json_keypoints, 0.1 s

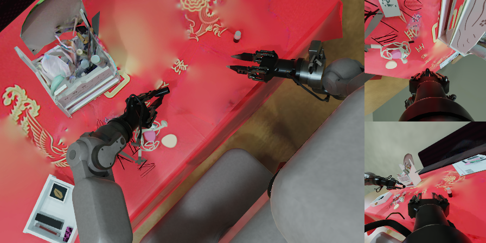R 356 -337 78, 83 46 -31, 33 -86 -39, 39. L 433 -135 95, 10 -84 -53, 80 -24 54, 18. Camera 139 88 1353, 15 -16 -98, -72 -69 0
{"right": {"points": [256.0, -392.6, 115.7, 345.9, -311.8, 89.8, 365.5, -362.6, 66.8]}, "left": {"points": [421.2, -33.4, 157.9, 448.5, -139.4, 105.1, 417.8, -130.1, 84.4]}}

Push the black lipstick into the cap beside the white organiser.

{"right": {"points": [255.0, -446.8, 122.2, 341.8, -371.3, 76.6, 363.6, -426.5, 66.5]}, "left": {"points": [421.2, -33.4, 158.0, 441.2, -137.2, 100.2, 425.1, -132.3, 89.4]}}
